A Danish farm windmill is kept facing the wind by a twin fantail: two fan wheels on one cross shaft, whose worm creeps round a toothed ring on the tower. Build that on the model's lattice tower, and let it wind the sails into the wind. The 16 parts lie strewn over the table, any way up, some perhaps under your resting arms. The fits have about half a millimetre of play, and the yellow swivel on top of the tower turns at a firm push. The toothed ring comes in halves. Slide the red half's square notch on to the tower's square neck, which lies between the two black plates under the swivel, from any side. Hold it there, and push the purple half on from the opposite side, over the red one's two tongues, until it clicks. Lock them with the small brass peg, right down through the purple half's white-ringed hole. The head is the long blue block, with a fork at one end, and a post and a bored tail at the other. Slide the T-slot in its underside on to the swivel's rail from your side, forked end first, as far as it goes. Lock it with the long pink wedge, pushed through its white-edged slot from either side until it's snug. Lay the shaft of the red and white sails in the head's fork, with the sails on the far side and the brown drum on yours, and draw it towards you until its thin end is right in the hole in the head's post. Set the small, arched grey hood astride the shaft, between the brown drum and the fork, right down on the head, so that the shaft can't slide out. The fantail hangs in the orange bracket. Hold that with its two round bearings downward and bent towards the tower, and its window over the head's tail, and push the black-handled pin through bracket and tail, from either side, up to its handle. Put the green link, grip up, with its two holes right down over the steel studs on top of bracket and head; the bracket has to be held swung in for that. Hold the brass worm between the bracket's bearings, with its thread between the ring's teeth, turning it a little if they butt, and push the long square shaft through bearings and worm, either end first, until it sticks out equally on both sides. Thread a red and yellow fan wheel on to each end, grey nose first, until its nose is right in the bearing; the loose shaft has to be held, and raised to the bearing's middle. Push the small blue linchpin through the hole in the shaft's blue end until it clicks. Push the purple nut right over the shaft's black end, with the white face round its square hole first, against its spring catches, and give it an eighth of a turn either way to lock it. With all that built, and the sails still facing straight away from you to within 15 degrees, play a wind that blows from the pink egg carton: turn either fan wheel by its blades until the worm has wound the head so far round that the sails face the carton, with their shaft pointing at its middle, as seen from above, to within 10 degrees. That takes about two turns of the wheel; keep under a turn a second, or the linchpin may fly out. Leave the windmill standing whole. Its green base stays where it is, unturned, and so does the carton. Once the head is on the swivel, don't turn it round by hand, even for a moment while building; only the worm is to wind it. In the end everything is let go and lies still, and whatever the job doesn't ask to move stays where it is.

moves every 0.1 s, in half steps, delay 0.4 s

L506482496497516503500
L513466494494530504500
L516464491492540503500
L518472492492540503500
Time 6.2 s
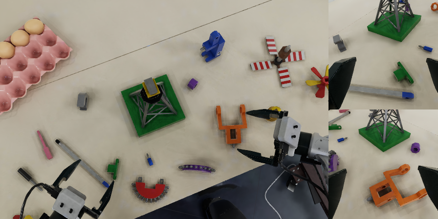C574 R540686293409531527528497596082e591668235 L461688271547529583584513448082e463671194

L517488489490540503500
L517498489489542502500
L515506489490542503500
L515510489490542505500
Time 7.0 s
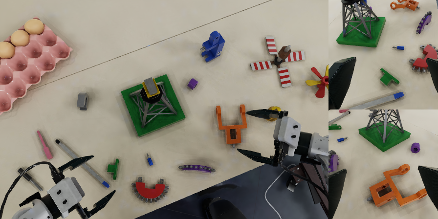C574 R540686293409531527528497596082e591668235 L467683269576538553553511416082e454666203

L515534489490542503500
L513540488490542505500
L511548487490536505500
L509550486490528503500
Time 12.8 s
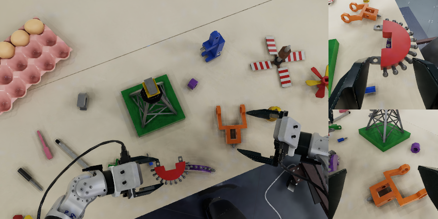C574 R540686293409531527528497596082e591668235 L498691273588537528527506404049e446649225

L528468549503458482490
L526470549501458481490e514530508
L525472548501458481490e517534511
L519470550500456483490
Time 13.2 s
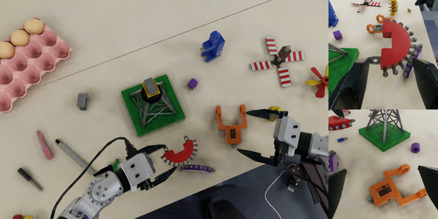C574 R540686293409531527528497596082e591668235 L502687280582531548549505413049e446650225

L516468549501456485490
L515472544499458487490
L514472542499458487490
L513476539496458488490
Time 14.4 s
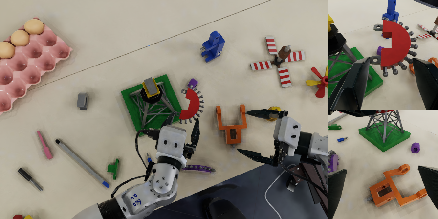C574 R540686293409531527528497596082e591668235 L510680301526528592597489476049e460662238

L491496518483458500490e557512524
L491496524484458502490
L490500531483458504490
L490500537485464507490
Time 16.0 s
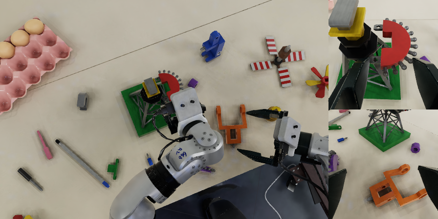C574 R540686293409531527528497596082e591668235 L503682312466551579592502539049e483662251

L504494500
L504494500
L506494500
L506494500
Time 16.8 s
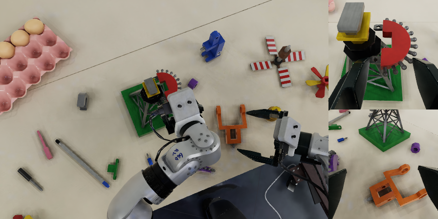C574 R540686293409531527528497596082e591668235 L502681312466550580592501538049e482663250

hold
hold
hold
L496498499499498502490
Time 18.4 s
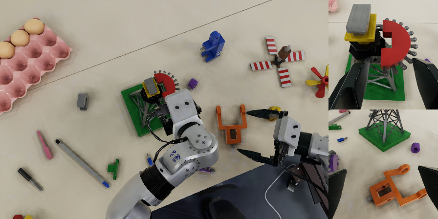C574 R540686293409531527528497596082e591668235 L500681311466550579592500539049e481664250

hold
hold
hold
L496502499
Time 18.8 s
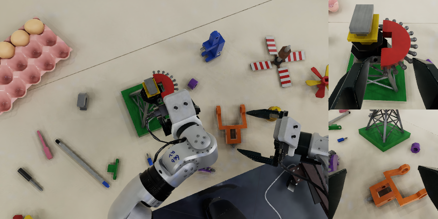C574 R540686293409531527528497596082e591668235 L500680311465550579592501539049e481665249

L496500499501500498490
L497500497
hold
L498500499
L498500499e508510495
L496500499e511510494
L496500499
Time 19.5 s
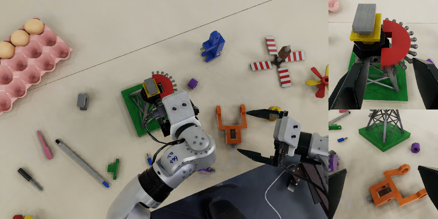C574 R540686293409531527528497596082e591668235 L499680311466550580592500539049e481665248

L498500499
L500500500
L500502500
L498500499
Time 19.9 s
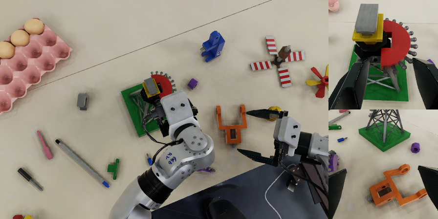C574 R540686293409531527528497596082e591668235 L498680311466550580592500539049e481666248

L497500497e509510493
L495500496e510512491
L493500497
L494500498
L494500498
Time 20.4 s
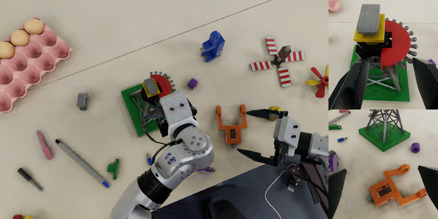C574 R540686293409531527528497596082e591668235 L498680311466550580592500539049e481667247

L493500497
L491500496
L491502496e507510492
L493502497e510512491
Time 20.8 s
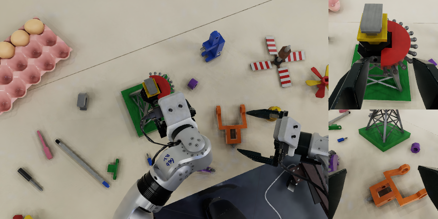C574 R540686293409531527528497596082e591668235 L497680310467550580592500539049e482668246

L488502498499498502490
L487502499499496504490
L488502498
L490502498
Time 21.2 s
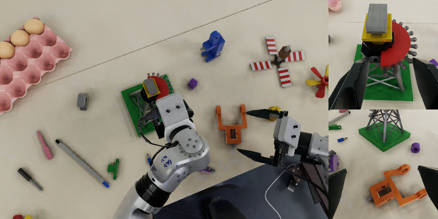C574 R540686293409531527528497596082e591668235 L496680310467550580592499539049e482669245

L490502498
L490502498
L492502499
L494502500
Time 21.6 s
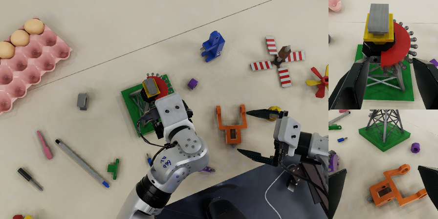C574 R540686293409531527528497596082e591668235 L496680310467550580592499539049e483670244

L494502500
L496502500
L498500499
hold
L498500499500500500531
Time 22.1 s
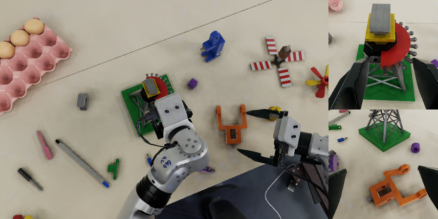C574 R540686293409531527528497596082e591668235 L496680310466550580592500539049e483670244

L500500500500500500531
L502500501500502500525
L508502501499504497506
L508502501
L508502501
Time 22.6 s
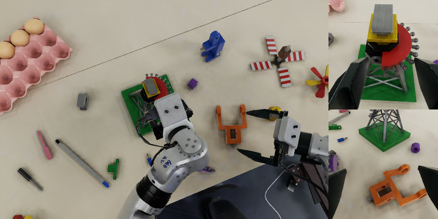C574 R540686293409531527528497596082e591668235 L495680309464550579591501541063e483670244

L508500501
L516492476
L524482454
L540466457508514497500e527524474
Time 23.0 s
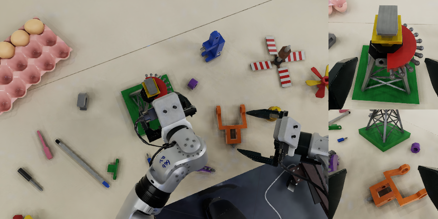C574 R540686293409531527528497596082e591668235 L494680309464549579591501541078e483670244

L549458474515526495500e526520478
L538462502520532497500
L528470521522536498500
L530482527520540499500
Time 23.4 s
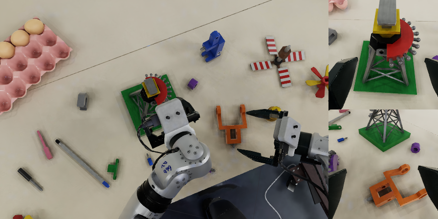C574 R540686293409531527528497596082e591668235 L497679305466550579592500540078e484671243

L536484524518544498500
L538488519518544498500
L537490514517544500500
L537492510515544499460
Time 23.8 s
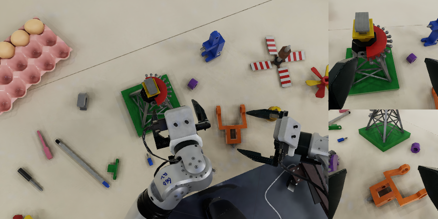C574 R540686293409531527528497596082e591668235 L504674305484543589598494521078e484673241

L537492510515544501460
L535496505515544501462
L530500501512544502482
L526504495511544504493
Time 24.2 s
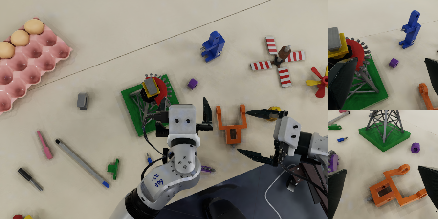C574 R540686293409531527528497596082e591668235 L509673308509534593600493493071e477671240

L524504492509544504500
L522508487509544504500
L519510484507544505500
L515514478506544507500
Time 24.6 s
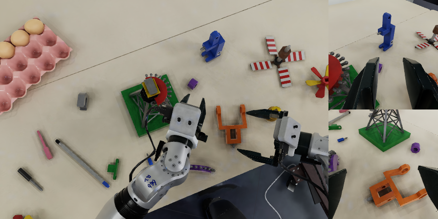C574 R540686293409531527528497596082e591668235 L515673309535528589594495465027e471669240

L514516473505544508500
L512518468505544508500
L510520468503544510500
L505522465503542510500
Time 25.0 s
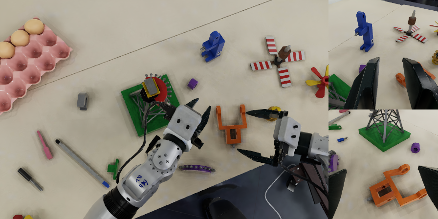C574 R540686293409531527528497596082e591668235 L520676306558527577580499440026e466667239

L502524462502542511500e490494494
L498526461500542511500
L493526461500542511500
L483528459499542513500
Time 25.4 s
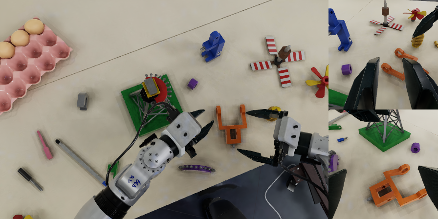C574 R540686293409531527528497596082e591668235 L522680299575530558561503420026e462664238

L482526457499542513500
L472528455497542514500
L464528454495540513500
L470516471496526509500
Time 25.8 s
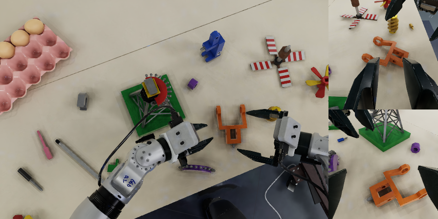C574 R540686293409531527528497596082e591668235 L523685291586535536537504407026e460663237

L473512477497520507500
L472512479497518507500
L469514480499518508500
L474510484500514506500
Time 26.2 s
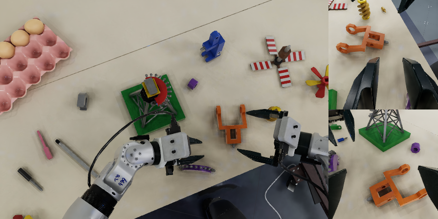C574 R540686293409531527528497596082e591668235 L518691282590543510509503400026e458661237

L478506490500510504500
L487506495500506504500
L493508497500506504500
L497510497
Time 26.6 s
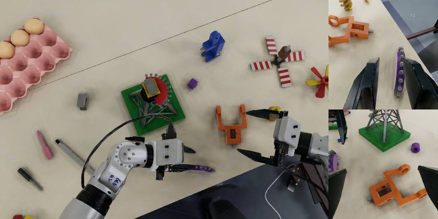C574 R540686293409531527528497596082e591668235 L515693278589546499499501400026e457660237

L501508496499504502500
L502508494499506502500
L501508496
hold
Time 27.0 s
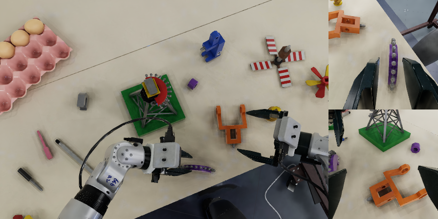C574 R540686293409531527528497596082e591668235 L513695276587549494493499400026e457660237

L498498506
L498498506
L498496506
L498496506
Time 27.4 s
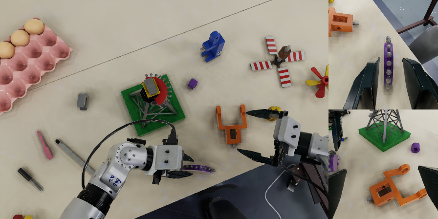C574 R540686293409531527528497596082e591668235 L514697274586550490490498401026e458661237

L499496504
L499498504
hold
hold
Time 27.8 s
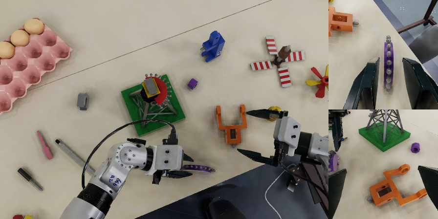C574 R540686293409531527528497596082e591668235 L514697274586550490490498401026e458661237

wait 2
L511506500
L520512499
L522514498
L515514495
L511514494
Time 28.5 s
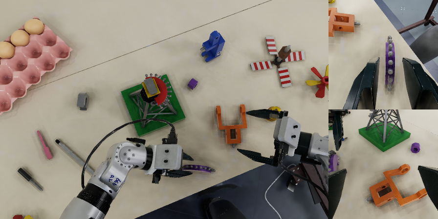C574 R540686293409531527528497596082e591668235 L514697274586550491490499401026e458661238

L513514494
L515516493
L513514494
L509512493
